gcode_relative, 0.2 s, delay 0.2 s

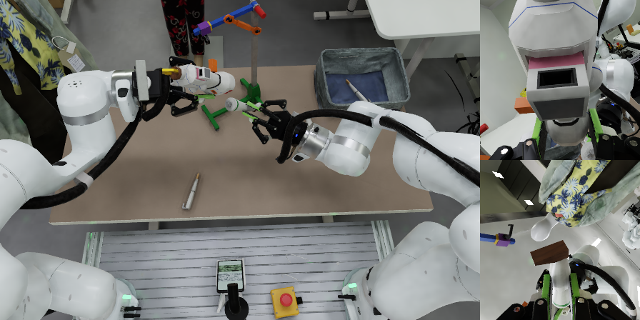R 428 -43 275, 43 88 21, -62 46 -64, 22. L 399 47 419, -3 -100 8, -90 -1 -44, 48. Camera -140 -8 1093, 45 -1 -89, -4 -100 -1

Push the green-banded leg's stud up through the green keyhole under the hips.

T1 G91 G1 X0.0 Y0.0 Z0.0 A0.0 B0.0 C0.0 S0.2
T2 G91 G1 X0.5 Y-3.5 Z-22.4 A-3.2 B7.5 C7.5 S8.1
